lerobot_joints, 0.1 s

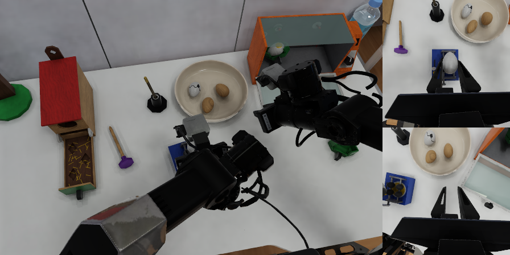R joints 22 101 -68 17 0 0, 380 -179 105, 58 22 -78, 36 -93 0, 28. L joints -61 125 -106 50 42 -64, 309 -2 96, 68 10 -73, 16 -99 2, 34. Camera 82 49 673, 44 -8 -89, -18 -98 0
{"right_j1.pos": 21.8, "right_j2.pos": 101.5, "right_j3.pos": -68.0, "right_j4.pos": 16.8, "right_j5.pos": 0.0, "right_j6.pos": 0.3, "right_grip.pos": 29, "left_j1.pos": -61.2, "left_j2.pos": 125.3, "left_j3.pos": -105.7, "left_j4.pos": 49.6, "left_j5.pos": 42.0, "left_j6.pos": -64.1, "left_grip.pos": 35}

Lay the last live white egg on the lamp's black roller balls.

{"right_j1.pos": 21.8, "right_j2.pos": 101.5, "right_j3.pos": -68.0, "right_j4.pos": 16.8, "right_j5.pos": 0.0, "right_j6.pos": 0.3, "right_grip.pos": 29, "left_j1.pos": -61.1, "left_j2.pos": 125.2, "left_j3.pos": -103.5, "left_j4.pos": 47.2, "left_j5.pos": 42.0, "left_j6.pos": -63.9, "left_grip.pos": 27}
